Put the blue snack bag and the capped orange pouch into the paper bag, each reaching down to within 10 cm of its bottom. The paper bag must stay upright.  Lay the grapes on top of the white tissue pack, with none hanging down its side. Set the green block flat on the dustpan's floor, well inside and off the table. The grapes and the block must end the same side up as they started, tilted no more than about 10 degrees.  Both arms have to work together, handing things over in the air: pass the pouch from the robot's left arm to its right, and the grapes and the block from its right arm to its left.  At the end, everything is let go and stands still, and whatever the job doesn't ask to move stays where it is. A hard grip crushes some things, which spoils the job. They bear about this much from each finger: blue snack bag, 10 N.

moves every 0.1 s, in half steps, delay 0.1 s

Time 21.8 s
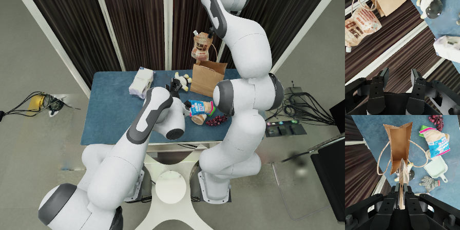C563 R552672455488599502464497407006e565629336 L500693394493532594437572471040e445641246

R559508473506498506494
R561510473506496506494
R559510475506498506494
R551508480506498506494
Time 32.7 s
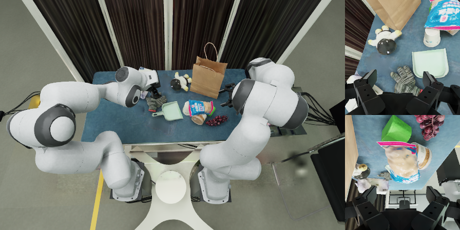C563 R572745403419559498502500400085e578627328 L482731413541583537526528407080e406628305

R501576516507486530500 L493502524485496469500
R499574516507486528500 L493498522485496469500
R497568514507486526500 L495500522485496469500
R497564514505488524500 L495496520489496473500
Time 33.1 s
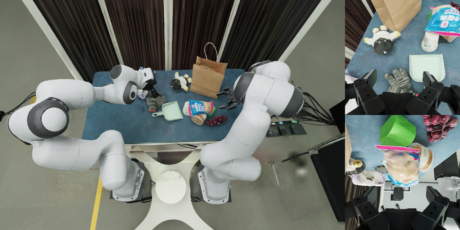C563 R571753404412546494509503400085e583635341 L481735415550581530532515406080e399632311

R497558512505490520500 L497494518491496476500
R499550512505492518500 L499492518493496478500
R499544512505494514500 L499492516495498482500
R500538510503496514500 L499490516497498482500
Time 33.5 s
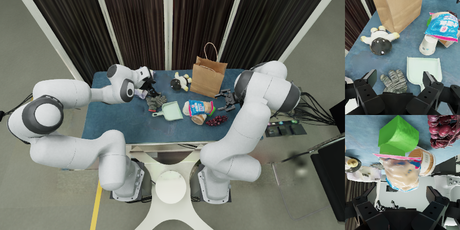C563 R570759404408538489514506401085e587642349 L480737416556578526535507406080e393636314

R500536510503496512500 L497490516497498484500
R500536508503496512500 L497490518497498484500
R500536508503496512500 L497490518497498484500
R500532506504498510500 L499488516499498486500
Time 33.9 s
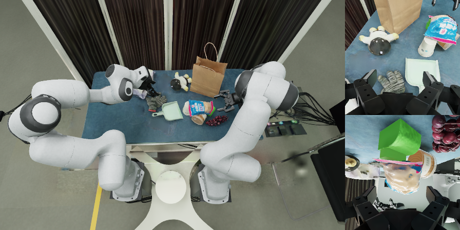C563 R570761405406533487516507402085e589646353 L479738417559577524536502407080e390639316

R502526506504500506500 L499486514501498488500
R502522506 L499486512502500490500
R502516506 L499486512502500492500
R502514506 L499486512502500494500
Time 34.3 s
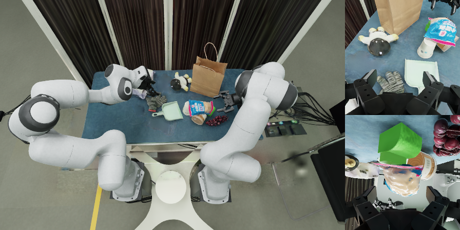C563 R570763405406531487516508402085e591648355 L479738417561576523536499407080e389640316

R502514504 L500488510502500494500
R502516502 L500492508
R502514502 L500496504
R502510502
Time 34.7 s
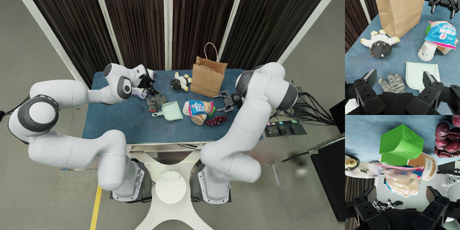C563 R570764405405530488516509402085e591649355 L479736418563574524536499407080e388641316

R500506502
hold
hold
hold
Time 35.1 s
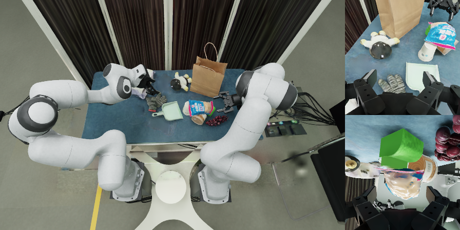C563 R570765406405530488516510402085e592650356 L479736419564573524536499407080e387642316

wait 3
R492500498498498500500
R486502497
R466510494496498500500
R452516492494498498500
R456518490494498498500
R454522490494498496500
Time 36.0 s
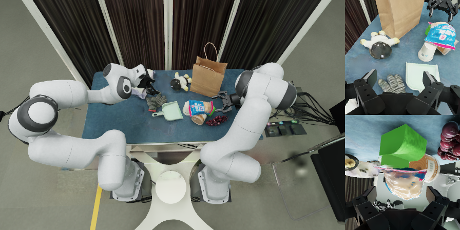C563 R567765406405529486517510402085e591650356 L479736419564573524536499407080e387642316

R460522490494500496500
R464522492494500496500
R470518493494500496500
R474516493494500496500
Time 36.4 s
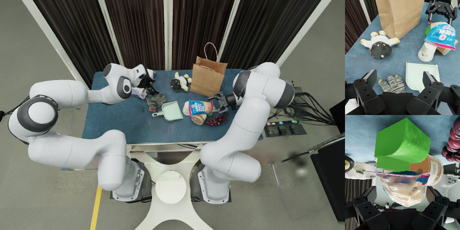C563 R561767405405528485518509402085e589650357 L479736419564573524536499407080e387642316

R476516495496502496500
R476516495496502496500
R480516493496502496500
R480514493
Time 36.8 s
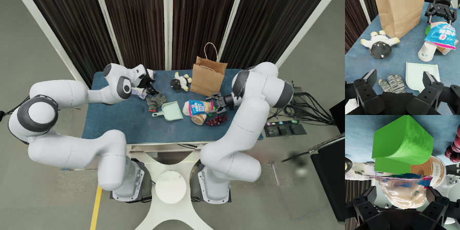C563 R558768404405528484518508402085e589650357 L479736419564573524536499407080e387641316

R480516493
R484514493
R488512493
R492510496
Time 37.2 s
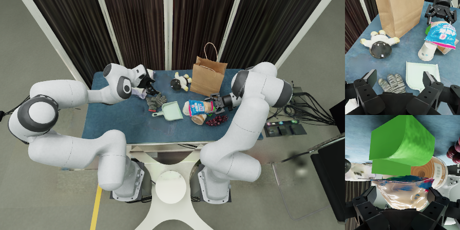C563 R556769404405528484518508402085e588650358 L479737419563574524536499407080e387641316

R494510496
R494508496
R494508496
R496504498
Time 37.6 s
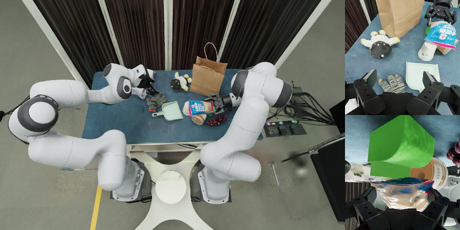C563 R556770404406529485518507402085e588650358 L479737419563574524536499407080e387641316

hold
hold
hold
R502498500
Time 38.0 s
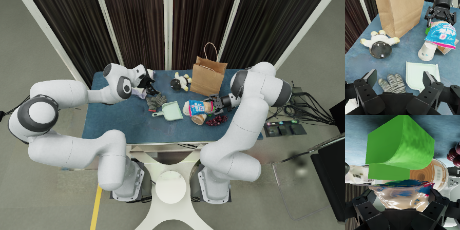C563 R555771404406530484518506402085e587650358 L479737419563574524536499407080e387641316

R502496500
hold
hold
hold
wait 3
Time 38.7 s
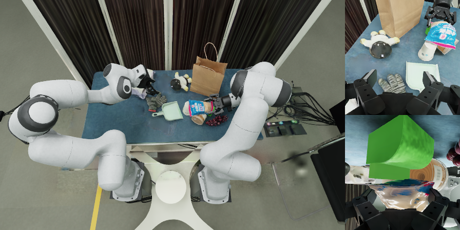C563 R555770404406530485518506402085e587650358 L479737419563574524536499407080e387641316

hold
R500500498500500500490
R500500498500500500490
R500500498500500500492
hold
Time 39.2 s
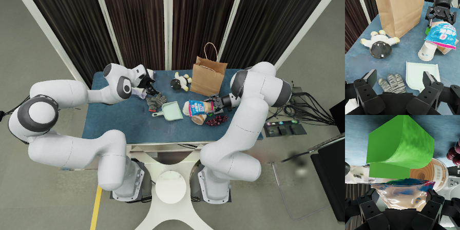C563 R555770404406530485518506402075e587650358 L479737419563574524536499407080e387641316

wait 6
R500496500
R500492500
R500482500
R500470500
R500464500
R500460498
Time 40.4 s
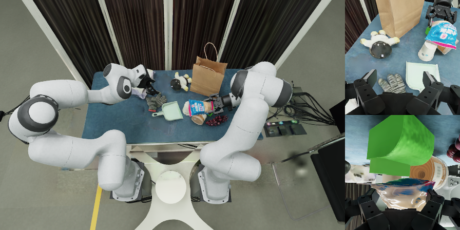C563 R555769404406531485518507402075e587649357 L479737419563574524536499407080e387641316

R500468496
R500478494
R500486494
R500492492
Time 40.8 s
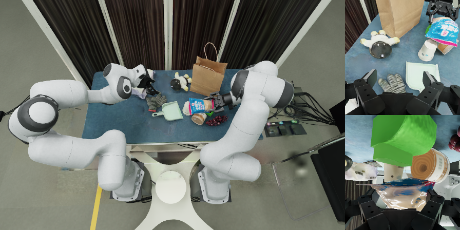C563 R555765404406531486517507402075e586646354 L479737419563574524536499407080e387641316

R500494494
R500496496
hold
hold
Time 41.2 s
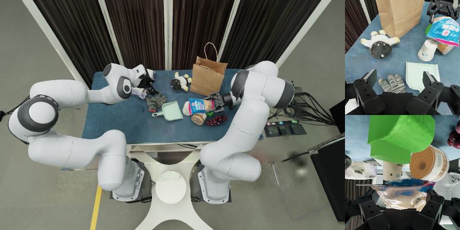C563 R555764404406530485517506402075e586646354 L479737419563574524536499407080e387641316

hold
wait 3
R502492502502498498500
R500482500506496494500
R500458496515492485500
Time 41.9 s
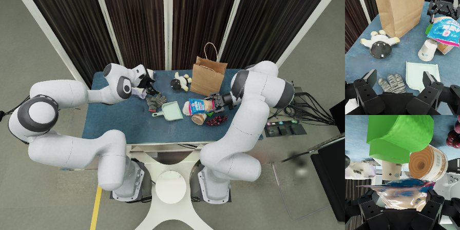C563 R555764403406531484518506402075e585645353 L479737419563574524536499407080e387641316

R496436492523488475500
R495418488530486465500
R493408482536486460500
R491404476538486458500
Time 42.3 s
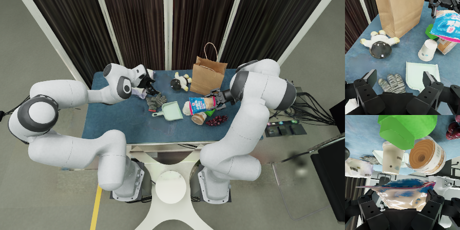C563 R556755404411541481526513404075e582638346 L479736419563574524536499407080e387641316

R491404472538486456500
R493404476538486456500
R493406482538486458500
R494404494540486458500
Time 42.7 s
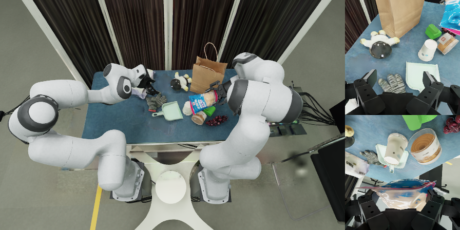C563 R555740402422560482539523411075e574626327 L479736419563574524536499407080e387641316

R494402502540486458500
R493400516540486458500
R495396526538486458500
R494394536538486458500
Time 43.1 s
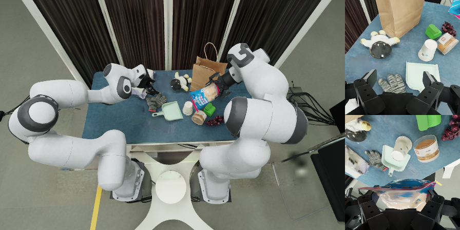C563 R555724403437577488553530420075e568621308 L479736419563574524536499407080e387641316

R496390544538486460500
R497386554540486460500
R497386558540486460500
R497386560538486460500
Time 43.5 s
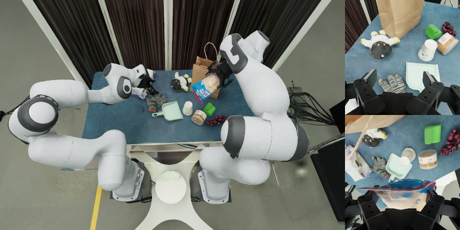C563 R554706408455589498565532431075e564620295 L479736419563574524536499407080e387641316

R495384562538484460500
R497386564538484462500
R497390568538484462500
R500408572538482462500
